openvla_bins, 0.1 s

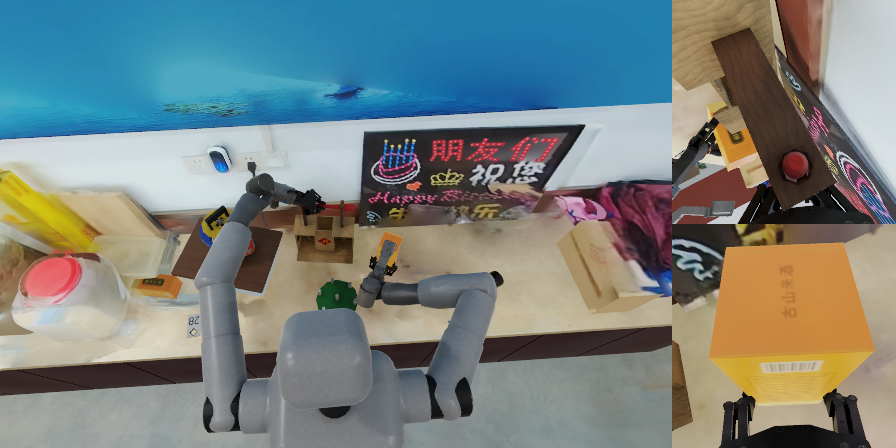R 184 143 1294, 33 -27 91, 91 33 -23, 62. L -48 -63 1210, 71 19 68, 6 -97 22, 14. Camera 1249, -2 -55 -83

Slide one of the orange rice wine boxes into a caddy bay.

109 134 125 129 125 121 75 128 128 128 128 128 128 0
